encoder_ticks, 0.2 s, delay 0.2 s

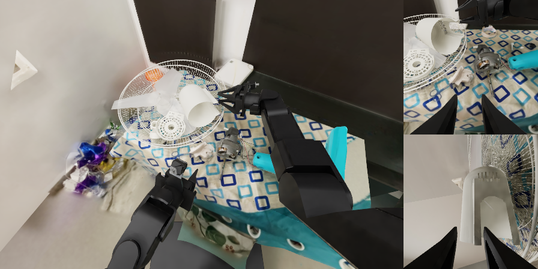R joints -30 0 0 -48 -80 2 68, 659 -46 157, 34 91 -22, -18 -16 -97, 34. L joints -27 -5 -17 118 -4 -9 -28, 379 57 178, 79 -40 -47, -45 -89 0, 30. Torso joints 0. Base. Camera 218 24 655, 50 0 -87, 0 -100 0
1710,2049,2044,1507,1133,2076,2821,34,1737,1994,1849,3387,2001,1943,1731,30,0,0,0,2048

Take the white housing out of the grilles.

1676,2046,2054,1567,1135,2099,2804,34,1737,1994,1849,3387,2001,1943,1731,30,0,0,0,2048
